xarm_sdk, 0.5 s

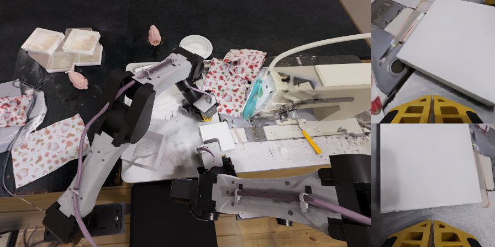R 144 -139 18, 63 -35 -70, 3 -88 47, 0. L 293 -125 13, -57 -54 -62, -58 80 -16, 0. Camera 50 8 572, 38 -8 -92, -9 -99 5
right.set_servo_cartesian([143.9, -138.9, 17.9, 146.1, -32.9, 22.1])
right.set_gripper_position(0)
left.set_servo_cartesian([293.5, -124.8, 13.0, -166.0, -50.2, -154.6])
left.set_gripper_position(0)

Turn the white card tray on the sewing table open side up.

right.set_servo_cartesian([145.5, -138.5, 17.3, 146.0, -32.6, 22.3])
left.set_servo_cartesian([285.6, -120.5, 12.4, -169.1, -48.6, -152.3])
